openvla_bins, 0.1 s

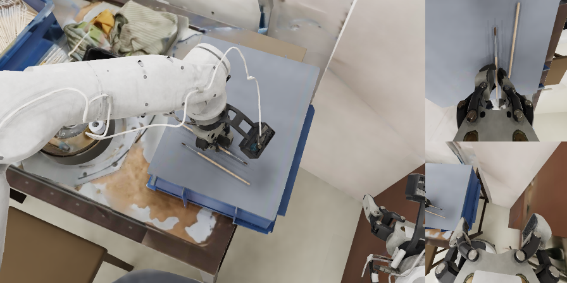R 324 107 707, 20 -53 83, 97 23 -8, 120. L 9 6 901, 14 45 88, -55 78 -31, 3. Camera 996, 0 -37 -93

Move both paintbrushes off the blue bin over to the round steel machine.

128 128 128 128 128 128 255 128 129 130 128 128 128 0
